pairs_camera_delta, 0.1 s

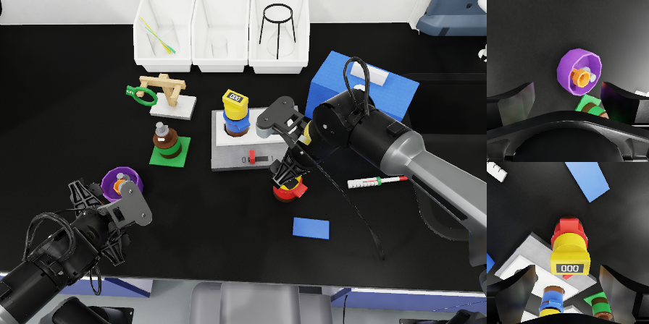R 98 4 637, -16 30 94, -69 65 -32, 79. L -266 98 645, -17 -11 98, -41 -90 -17, 78. Camera 697, -4 -48 -87

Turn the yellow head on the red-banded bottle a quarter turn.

R: position x=-2 y=+6 z=+11 rotation rx=-0.9 ry=+0.7 rz=-0.5 grip=-1 | L: position x=+0 y=+0 z=+0 grip=+1
